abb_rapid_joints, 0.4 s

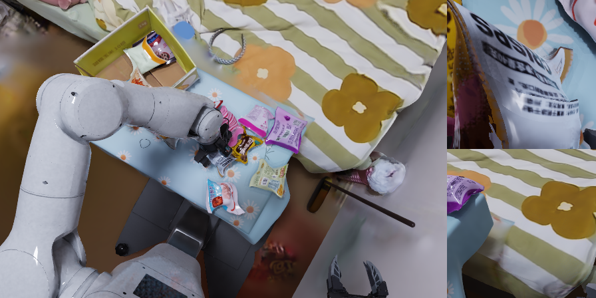R joints -131 -76 151 -123 10 28 72, 250 -403 245, 75 32 -58, 39 -92 -1, 79. L joints -8 -74 61 -87 -70 7 -30, 329 57 57, -22 -30 -93, -97 18 17, 74. Camera 314 22 1039, 4 2 -100, 49 -87 0
T_ROB_R: MoveAbsJ [-131.0,-75.8,151.0,-122.7,10.2,28.0,72.2], vmax, fine, tool0;
T_ROB_R: g_MoveTo 78.8;
T_ROB_L: MoveAbsJ [-7.6,-73.6,60.7,-86.8,-69.6,6.8,-30.3], vmax, fine, tool0;
T_ROB_L: g_MoveTo 74.1;

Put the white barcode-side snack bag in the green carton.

T_ROB_L: g_MoveTo 63.8;
